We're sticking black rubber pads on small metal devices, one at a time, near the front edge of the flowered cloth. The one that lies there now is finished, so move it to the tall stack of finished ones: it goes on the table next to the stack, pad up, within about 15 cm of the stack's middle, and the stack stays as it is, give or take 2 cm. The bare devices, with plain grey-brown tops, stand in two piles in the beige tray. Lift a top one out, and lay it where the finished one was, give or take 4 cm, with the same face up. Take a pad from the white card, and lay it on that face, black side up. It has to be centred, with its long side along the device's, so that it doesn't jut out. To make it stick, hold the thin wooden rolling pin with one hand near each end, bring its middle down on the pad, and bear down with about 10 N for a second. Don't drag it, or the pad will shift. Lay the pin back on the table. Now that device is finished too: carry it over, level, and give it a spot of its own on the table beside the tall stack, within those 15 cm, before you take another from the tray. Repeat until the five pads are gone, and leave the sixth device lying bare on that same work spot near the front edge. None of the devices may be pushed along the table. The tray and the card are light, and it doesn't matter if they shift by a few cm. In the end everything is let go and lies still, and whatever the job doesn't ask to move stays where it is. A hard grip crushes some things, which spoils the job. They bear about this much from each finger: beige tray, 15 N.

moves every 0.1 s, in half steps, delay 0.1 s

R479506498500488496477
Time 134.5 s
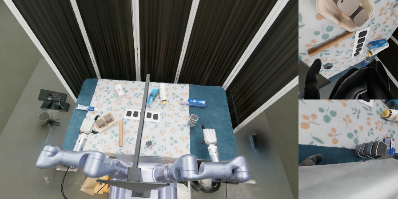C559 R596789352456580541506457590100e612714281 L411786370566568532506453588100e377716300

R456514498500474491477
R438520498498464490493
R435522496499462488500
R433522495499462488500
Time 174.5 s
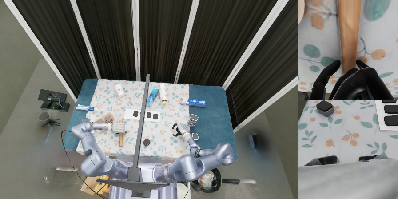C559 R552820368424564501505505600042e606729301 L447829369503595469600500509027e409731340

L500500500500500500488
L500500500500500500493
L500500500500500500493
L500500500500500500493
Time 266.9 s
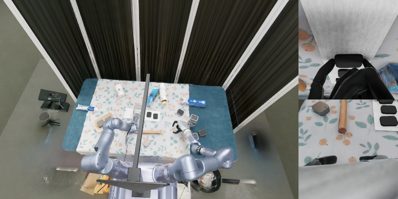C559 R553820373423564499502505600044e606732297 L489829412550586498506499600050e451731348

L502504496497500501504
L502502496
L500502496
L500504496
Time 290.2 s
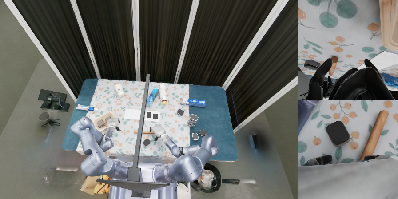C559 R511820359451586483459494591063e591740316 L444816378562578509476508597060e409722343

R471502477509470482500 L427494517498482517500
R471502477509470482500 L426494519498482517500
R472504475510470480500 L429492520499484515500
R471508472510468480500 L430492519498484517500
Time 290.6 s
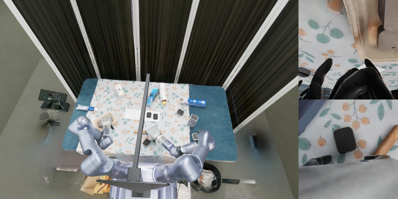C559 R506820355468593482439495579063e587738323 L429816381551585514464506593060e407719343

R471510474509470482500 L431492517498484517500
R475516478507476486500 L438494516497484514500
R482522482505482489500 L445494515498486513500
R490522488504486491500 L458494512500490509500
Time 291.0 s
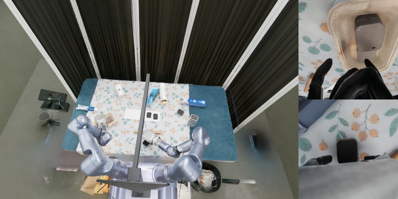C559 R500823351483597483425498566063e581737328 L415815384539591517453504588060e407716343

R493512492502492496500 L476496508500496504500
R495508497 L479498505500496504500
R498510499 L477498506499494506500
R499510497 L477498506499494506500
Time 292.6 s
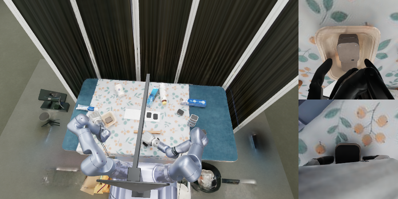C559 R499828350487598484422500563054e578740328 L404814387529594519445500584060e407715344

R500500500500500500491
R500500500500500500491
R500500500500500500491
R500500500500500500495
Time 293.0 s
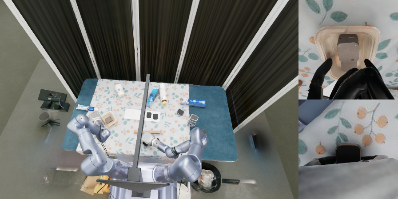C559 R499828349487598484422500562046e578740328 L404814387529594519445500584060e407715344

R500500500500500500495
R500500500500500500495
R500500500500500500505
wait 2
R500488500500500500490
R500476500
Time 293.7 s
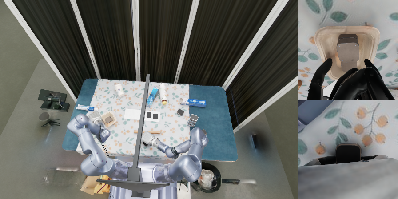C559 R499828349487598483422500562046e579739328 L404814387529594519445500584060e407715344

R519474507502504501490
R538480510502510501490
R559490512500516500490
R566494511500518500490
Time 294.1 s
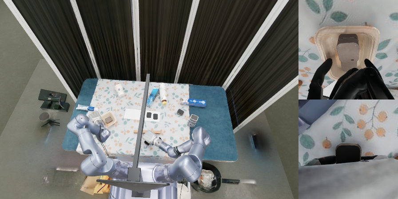C559 R504823350486598484425500566046e582736328 L404814387529594519445500584060e407715344

R572498514501520498490
R568498512500520500490
R570498513500520500490
R570500513500518500490
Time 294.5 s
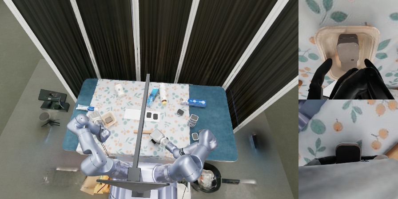C559 R518823353484598486435500576046e590734322 L404814387529594519445500584060e407715344

R570500513500518500490
R572500512501518498490
R572500514501520498490
R572500514501520498490
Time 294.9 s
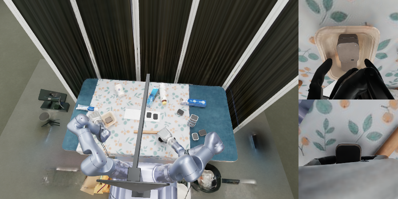C559 R532823355482598488445500584046e597731317 L404814387529594519445500584060e407715344

R572500514501518498490
R572498514501518498490
R572498514500518500490
R570498513502520501490
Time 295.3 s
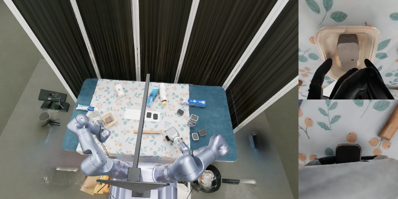C559 R546823357481598490457501590046e601728312 L404814387529594519445500584060e407715344

R572500514501518498490
R570500513501518498490
R572498514501518498490
R571500511500520500490
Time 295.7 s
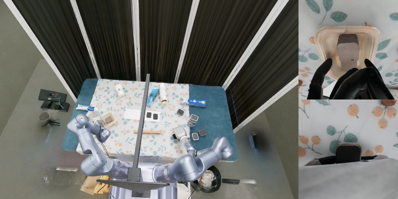C559 R560823360480598493470500595046e604725308 L404814387529594519445500584060e407715344

R567500514501518498490
R557502511501514498490
R546502507500512500490
R536506505500510500490
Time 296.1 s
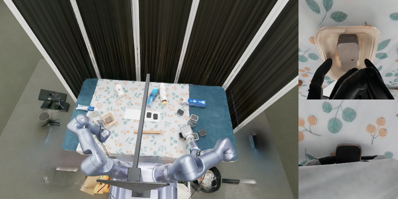C559 R573823362479598496482500598046e606723306 L404814387529594519445500584060e407715344

R529508505500508500490
R522508505
R517506502500504500490
R511504501
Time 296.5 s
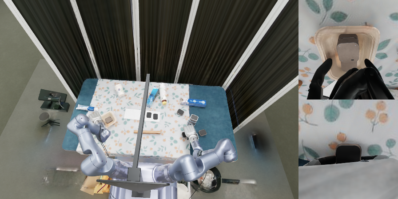C559 R578825363479598497486500599046e606723305 L404814387529594519445500584060e407715344

R504508500
R502512501
R500516500
R501516498
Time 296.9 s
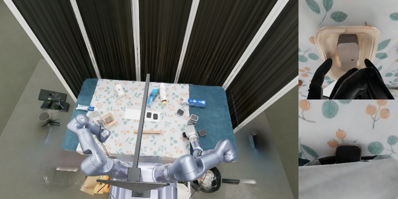C559 R579826363479598498487500599046e606724304 L404814387529594519445500584060e407715344

R499510497500502500521
R499504497500502500521
R500500500500500500511
R500500500500500500505
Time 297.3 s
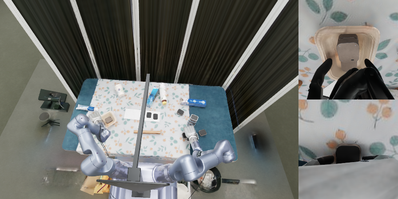C559 R579828363479598498488500599055e606726304 L404814387529594519445500584060e407715344

hold
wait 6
R500492500
R500484500
R502476501 L502510501492492512500
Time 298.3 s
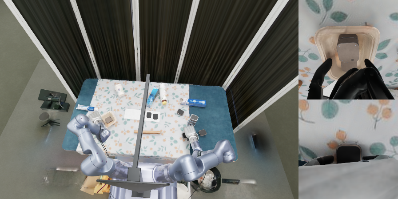C559 R579827363479598497488500599056e606725304 L404814387529594519445500584060e408715344

R501472503 L503518504484486523500
R501472503 L515524505484486519500
R501476503 L510524503489488513500
R502480501 L507522499493490510500
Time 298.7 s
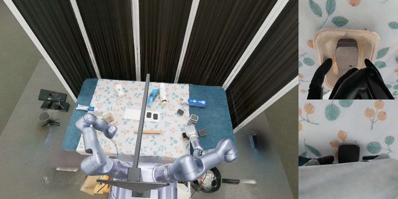C559 R579822363479598497488500599056e607721304 L403817388515598512439500579060e416719347

R502488501 L506514501495494506500
R501488503 L506510501
R501486503 L504510502
R501484503 L505514498
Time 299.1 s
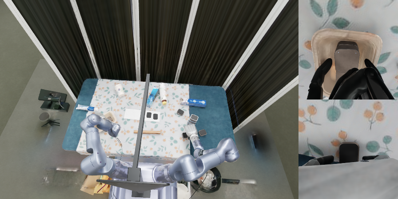C559 R579819363479598497488500599056e608718304 L404820388510599509436500577060e421723348

R502486501 L503514499
R501486503 L503514499
R501492503 L503508499500500500494
L501504498500500500494
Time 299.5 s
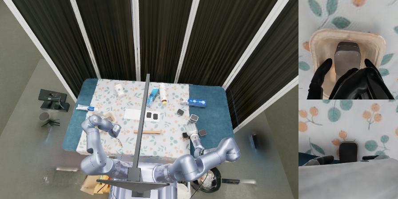C559 R579817363479598498488500599056e608716304 L404822388510599509436500577060e421725348

L500502500500500500488
L500500500500500500488
L501502498500500500488
L501502498500500500488
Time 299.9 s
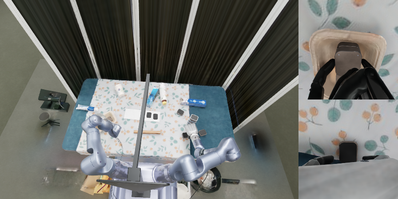C559 R579817363479598498488500599056e608716304 L404822388510599509436500576047e422725348

L500500500500500500488
L500500500498500499494
L500500500498500499494
L500500500500500500494
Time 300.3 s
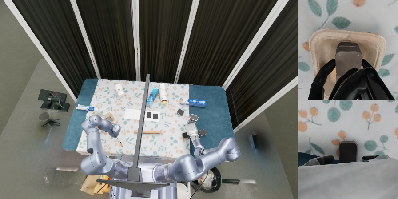C559 R579817363479598498488500599056e608716304 L404822388510599509436500577045e422725348

L501500498500500500504
L501500498
L500500500
hold
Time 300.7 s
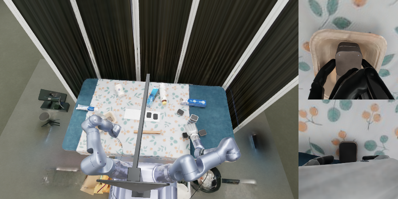C559 R579817363479598498488500599056e608716304 L404822388510599509436500577045e421724348

R480502504497504514500 L500490500500500500490
R461506507497506528500 L500478500
R450508511496506534500 L509462500502508501490
R449510508494508535500 L519454498502516501490
R449510508494508535483 L530462493502528501490
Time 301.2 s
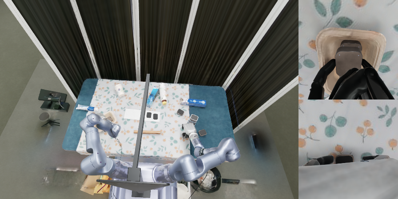C559 R571817365460592497493500600056e608717304 L406818387511599508438501579045e420721348

R447510507495508536483 L538472490502536501490
R447510507495508536493 L543486486500542500490
R448510510495508536500 L544492488502542501490
R448510510496508534500 L543498486502540501490
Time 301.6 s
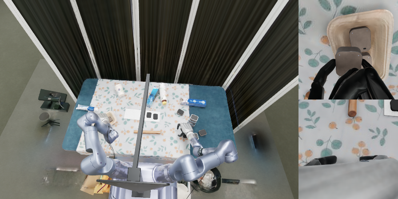C559 R561819367436577498500503600045e607722303 L414813384513599505461501592045e419717349

R447512507496508534500 L545500482502540501490
R470508503496504521500 L543502481500540500490
R492506498 L545504482500540500490
L545502482502540501490
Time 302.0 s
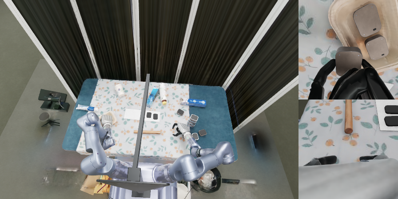C559 R553820368423564499503505600045e606728302 L423814380514599501489500599045e419718349

L545504482502542501490
L545504482500540500490
L545504482500540500490
L547502483500542500490
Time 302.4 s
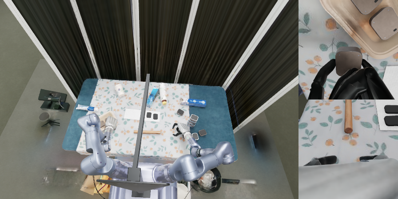C559 R553820368423564499503505600045e606728302 L432815376514599497517500598045e420720349

L548502484500542500490e498502499
L549502482501540498490e500502500
L547502483501540498490
L545504482500540500490
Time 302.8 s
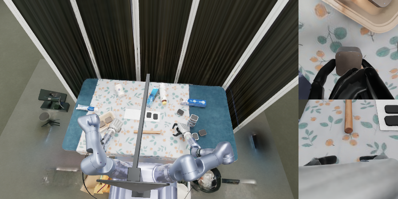C559 R553820368423564499503505600045e606728302 L442816372513599493545500589045e420720349

L548502484500542500490
L547502481500542500490
L549502482503542499490
L549504482501542498490
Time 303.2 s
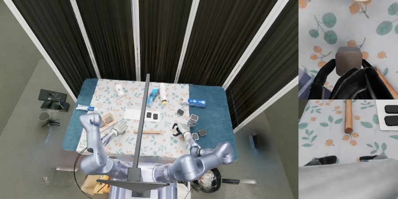C559 R553820368423564499503505600045e606728302 L451816369510599490569500573045e424719350

L547504481500542500490
L547502481502542501490
L548504480500542500490
L547504481500542500490
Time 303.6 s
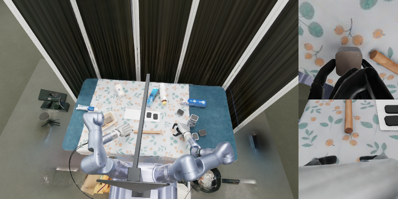C559 R553820368423564499503505600045e606728302 L460817365507599488587500549045e428718351

L547502481500542500490
L547502481500540500490
L547504481500542500490
L547504481500542500490e525494504
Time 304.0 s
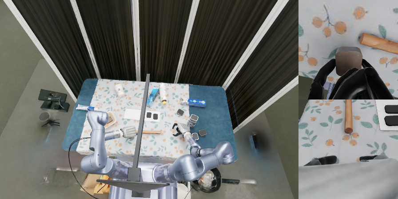C559 R553820368423564499503505600044e606728302 L470818361503599486597500523045e434717352

L547502481502542501490e526494502
L547502481503542499490
L550502480501542498490
L547504479500542500490
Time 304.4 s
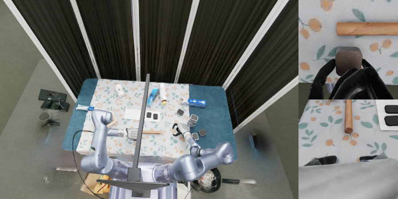C559 R553820368423564499503505600044e606728302 L479819357499599486600500494045e440717352

L547504481502542501490
L547506479500542500490
L547506479500542500490
L547506479503542499490
